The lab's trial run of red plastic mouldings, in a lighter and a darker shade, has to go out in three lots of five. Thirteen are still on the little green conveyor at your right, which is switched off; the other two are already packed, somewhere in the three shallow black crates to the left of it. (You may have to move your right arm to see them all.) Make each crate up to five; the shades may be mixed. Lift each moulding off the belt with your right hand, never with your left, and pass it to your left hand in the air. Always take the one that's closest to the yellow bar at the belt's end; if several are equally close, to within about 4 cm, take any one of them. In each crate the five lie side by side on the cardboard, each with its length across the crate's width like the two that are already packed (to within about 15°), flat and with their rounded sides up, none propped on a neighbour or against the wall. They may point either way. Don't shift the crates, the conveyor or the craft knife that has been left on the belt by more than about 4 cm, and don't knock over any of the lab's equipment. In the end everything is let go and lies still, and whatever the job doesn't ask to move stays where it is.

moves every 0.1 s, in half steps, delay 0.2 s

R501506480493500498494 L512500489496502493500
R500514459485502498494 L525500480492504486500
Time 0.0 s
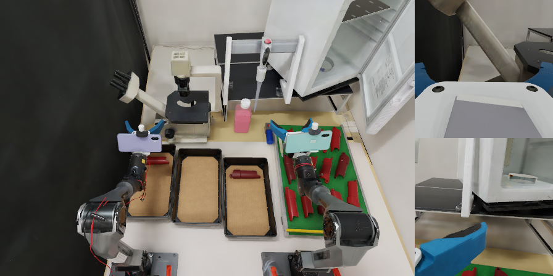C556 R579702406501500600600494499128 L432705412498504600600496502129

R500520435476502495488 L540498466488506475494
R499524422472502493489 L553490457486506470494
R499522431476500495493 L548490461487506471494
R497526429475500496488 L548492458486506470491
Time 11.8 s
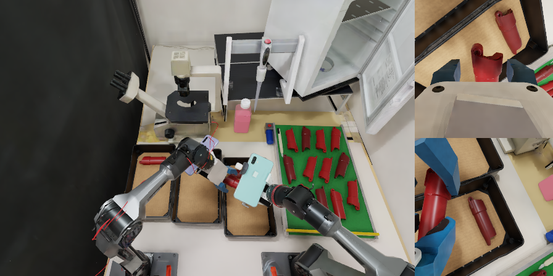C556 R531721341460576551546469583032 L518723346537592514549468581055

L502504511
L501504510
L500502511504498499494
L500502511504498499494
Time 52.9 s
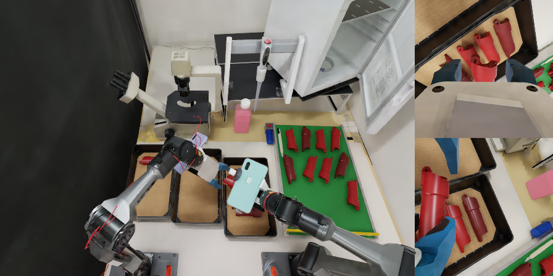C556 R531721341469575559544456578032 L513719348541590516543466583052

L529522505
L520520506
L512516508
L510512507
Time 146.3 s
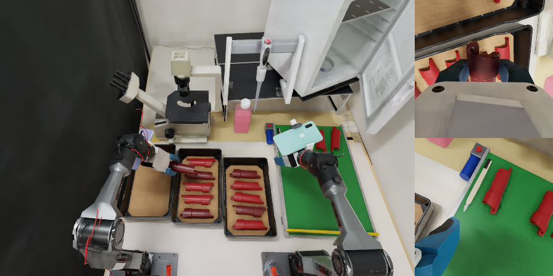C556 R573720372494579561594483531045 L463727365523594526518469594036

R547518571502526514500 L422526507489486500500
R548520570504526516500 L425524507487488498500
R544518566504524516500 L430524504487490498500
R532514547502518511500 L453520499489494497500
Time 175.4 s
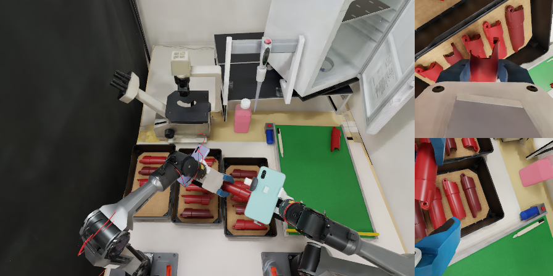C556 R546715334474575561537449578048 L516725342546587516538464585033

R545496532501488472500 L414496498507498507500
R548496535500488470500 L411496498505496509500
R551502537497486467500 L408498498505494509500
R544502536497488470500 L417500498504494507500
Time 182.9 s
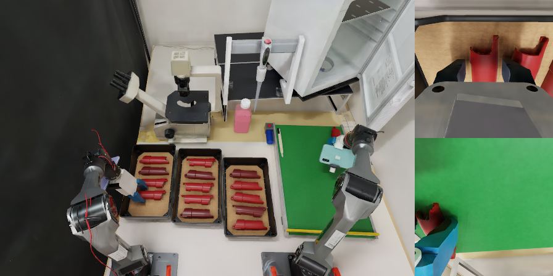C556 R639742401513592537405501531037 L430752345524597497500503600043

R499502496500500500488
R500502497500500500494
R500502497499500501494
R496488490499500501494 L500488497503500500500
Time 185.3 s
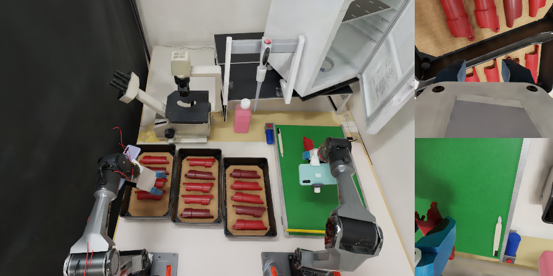C556 R600725376512593534401512501033 L454727346521595525524471593042

R434488458500476489500 L568470503506516497500
R430488456500472489500 L573476503504514499500
R431490455503472489500 L573480503501514499500
R437490458503472489500 L568482506501512499500
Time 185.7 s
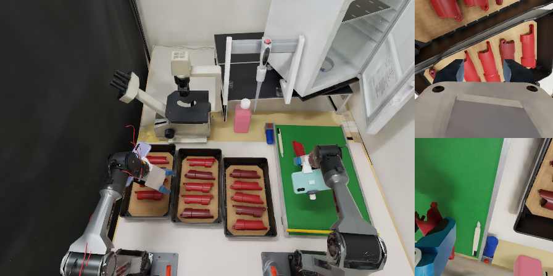C556 R590724371511593535402516489033 L463724347524594526531468589046

R437490461503472489500 L569482507501512499500
R434488460503468489500 L572482507503510497500
R443490465505472490500 L565484508502508496500
R444492462505470490500 L568484508502508496500
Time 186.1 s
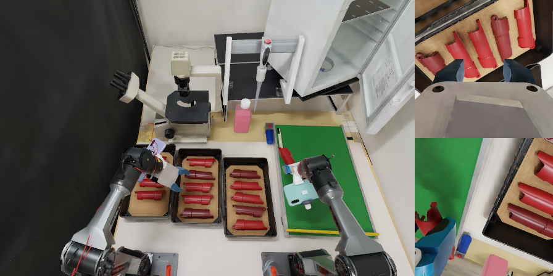C556 R577723364509592539406521472033 L475721347526594524538467586046

R441492462505468490500 L573482512502508496500
R452492468505474490500 L562484511503506497500
R449492468506472492500 L562486511503504497505
R445492467506468492500 L567486511503504497505
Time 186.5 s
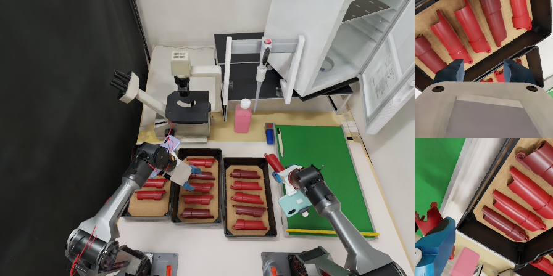C556 R565722358505590542414525456033 L486720348529593522543467584046

R456494473505474493500 L556486511
R452494471506472492500 L558486512502502496500
R445494467506468492500 L562486511
R457494474505474493500 L552488509502502496500
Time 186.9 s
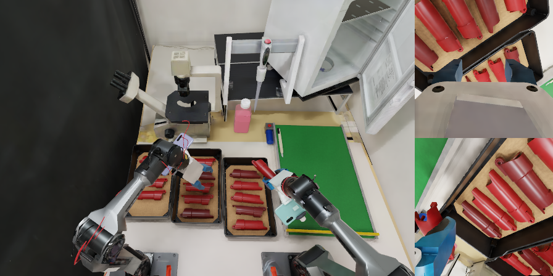C556 R555722352500589545424529442033 L496719349529593521545467583051

R457494474505474493500 L548490508
R456494476506474492500 L544490509
R456494476506474492500 L544490509502500496500
R477494486505484493500 L528492507
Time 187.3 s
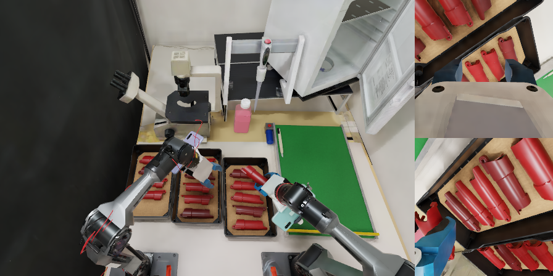C556 R546722347494588546436532431033 L505718349531593520546467582051

R482494489503488494500 L521492505
R485494489503488494500 L520490506
R482494489504488496500 L520490506
R485494492504490496500 L517490506
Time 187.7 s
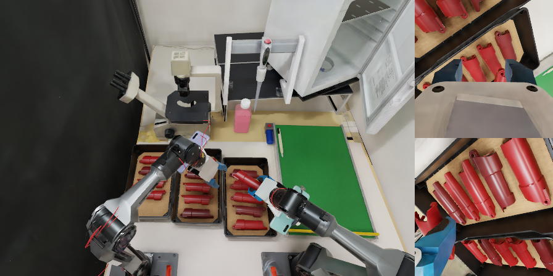C556 R539722344491588547445535424033 L509718350531593520546467582051

R489494494504492496500 L514492506
R492494497504492496500 L514490506
R493496495504494496500 L514490506
R493496495503494494500 L514490506504500496500
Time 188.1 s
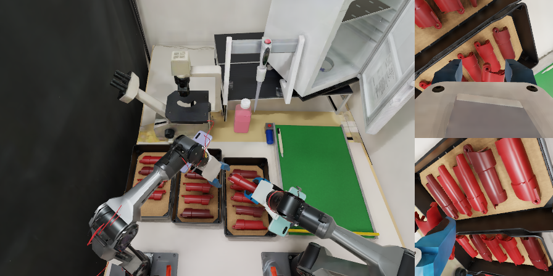C556 R535721341489588547450536421033 L511718350531593520546467582051

R496496498502494496500 L511492506
R501496501 L508492506
R504494504 L505492506
R503494503 L504494504
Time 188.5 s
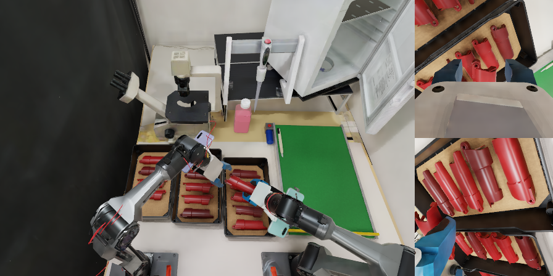C556 R534721340488587547454537419033 L513718350532593520546466582051

R503494503 L503494503
R503494503 L503494503
R501494504 L501496501
R501496504
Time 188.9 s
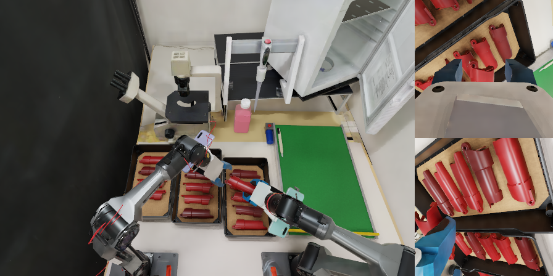C556 R534721340488587547455537419033 L513718350533592521546465582051

hold
hold
hold
L517516495497498497500
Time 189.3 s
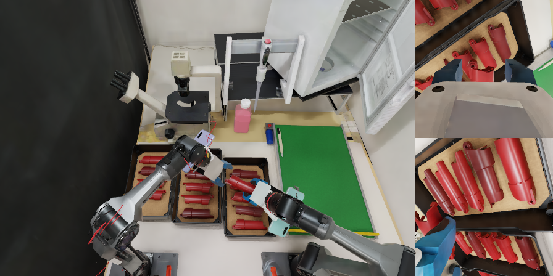C556 R534721340488587547455538419033 L513718351533592521546465582051

L534532490497496494500
L543536488497496494500
L546534488
L536528492
L527524494
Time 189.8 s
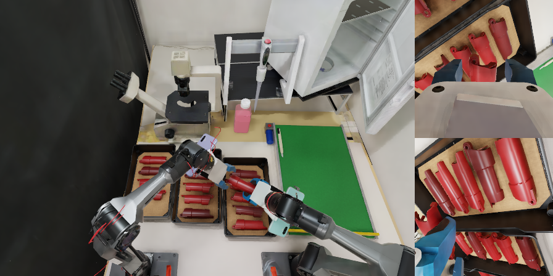C556 R534721340488587547455538419033 L518721349535591522544464582051

L517518498
L510514499
L504512502
L503510503
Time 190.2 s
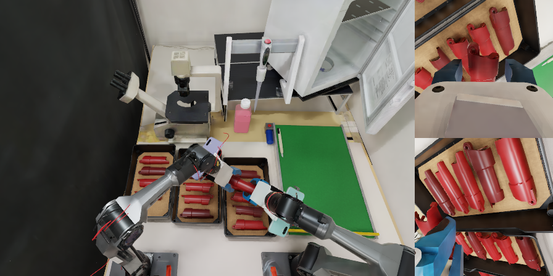C556 R534721340488587547455538419033 L522723348536591521543464583051

L503508503500500503494
L501508501500500503494
L501508501499500501488
L501506501499500501488
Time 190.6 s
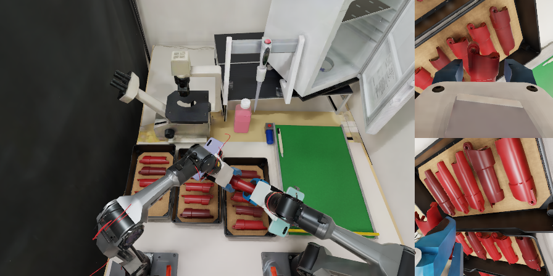C556 R534721340488587547455538419033 L523724347535591521543464583047

L501502501500500500488
L499502501500500500488
L499500501500500500494
L500500500500500500494
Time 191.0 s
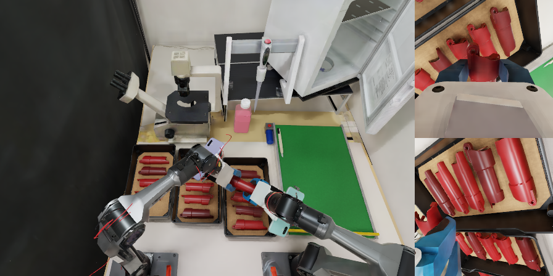C556 R534721340488587547455538419033 L523725348535591521543464583036

R499500499501500501514 L499500501500500500494
R499500499501500501514 L499500501500500500504
R499500499501500501509
hold
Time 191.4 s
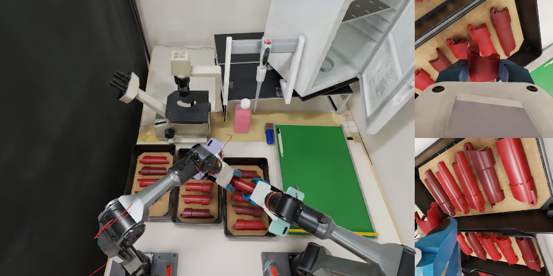C556 R534721341489587548455538419041 L523725348535591521543464583036

hold
hold
R509490489
R519480480
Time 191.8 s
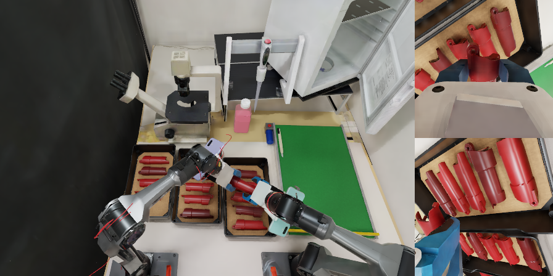C556 R534721341489587548455538420045 L523725348535591521543464583036

R535474473499506501500 L480498496500500503500
R545476469496510501500 L465498494
R539482483495518507509 L435498489500504506500
R527486494494522511509 L417496484500504506500
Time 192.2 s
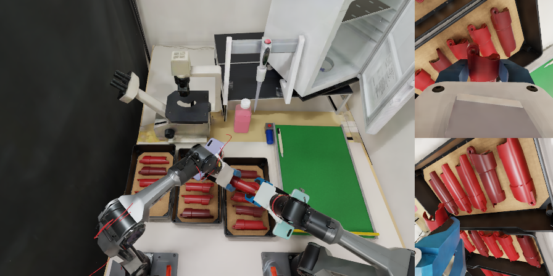C556 R537718338488586549454539420045 L522725348534592521543465583036

R517492504494524514505 L412494481500506506500
R514494509492526515507 L412494475
R512496510494526517507 L413496474500504503500
R508496512494526517500 L413498471500502503500
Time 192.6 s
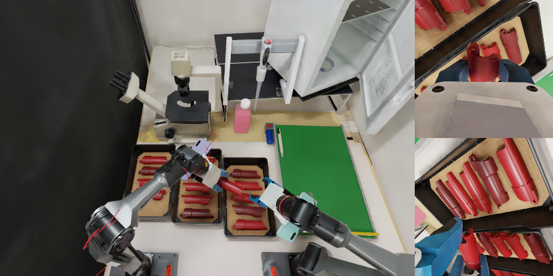C556 R542716338489587549444535425055 L509725347531593522546465582036

R501496510497518514500 L437498476
R500496511497518514507 L437500476499500501500
R499498514497520514507 L430500474499498501500
R502500517495524515500 L418502473
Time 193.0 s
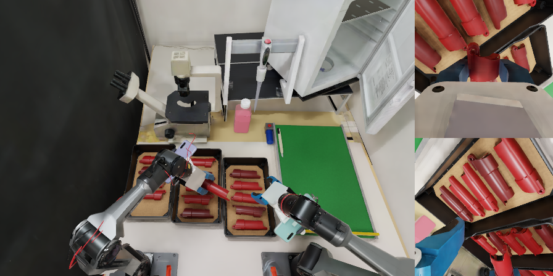C556 R544716339489587549433530432061 L496725345529593523547465581036

R500500511497518514500 L439500475499498501500
R500500511497518514506 L439504475499496501500
R501500513495520513506 L433506475499492501500
R502504514494522514500 L418508473499490501500
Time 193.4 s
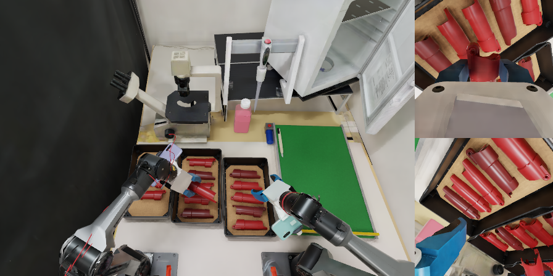C556 R545715342489586550424525440067 L484725343528593524546465582036

R500504511495518513500 L440506476497494500500
R498502513495516513506 L442506475497492500500
R499502514495518513506 L436508475497488500500
R501504516495520513500 L422512471497484500500
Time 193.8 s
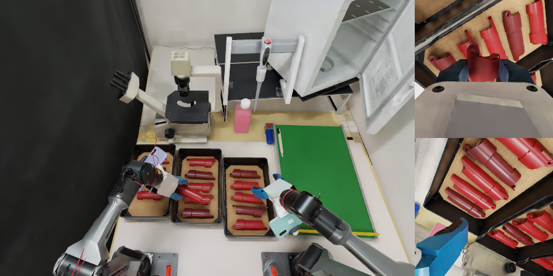C556 R547715344489586549417519448073 L472726341525593526542465584036

R498502513497516511500 L443510474497490500500
R498502513497516511506 L444510475499488499500
R499504514495518513506 L439512475499482499500
R501504516495520513500 L426514473496478498500
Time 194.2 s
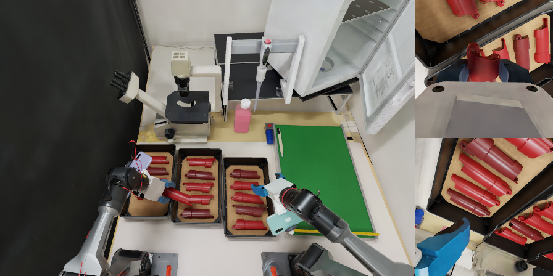C556 R548716346489586549412514455078 L460728339521594528536466587036

R498502513495514510500 L449512477496484498500
R498502513497514511505 L450514475494482497500
R498504513497514511505 L444516475494478497500
R498504513497516511500 L437516473494476497500
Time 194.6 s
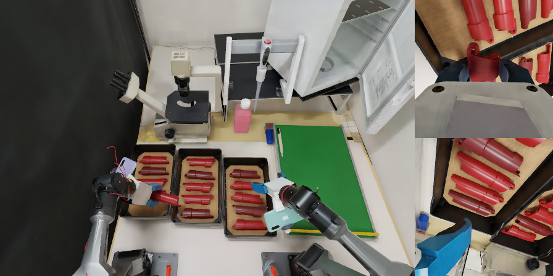C556 R549717347490587548407510463083 L448730336517594530525466591036

R497504511495514510500 L456512478494484497500
R497504508495510507500 L467510479495486494500
R497502508495508507500 L474510481495486494500
R497500508498508507500 L477512481493488493500
